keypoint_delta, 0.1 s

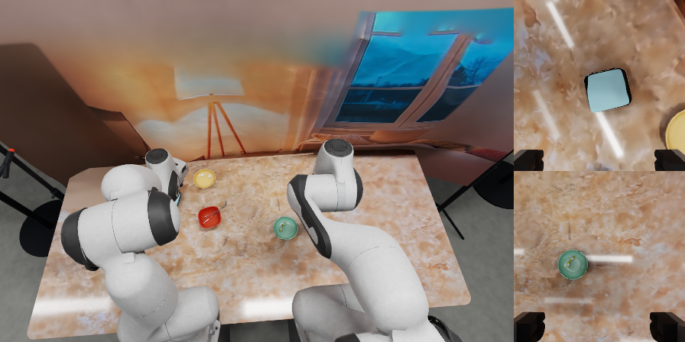R 188 920 438, -1 100 -2, 100 1 7, 78. L -342 1101 549, -5 100 2, 40 0 91, 78. Camera 1235, -1 86 51, 100 2 0

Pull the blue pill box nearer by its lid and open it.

L493518516487500502509500494
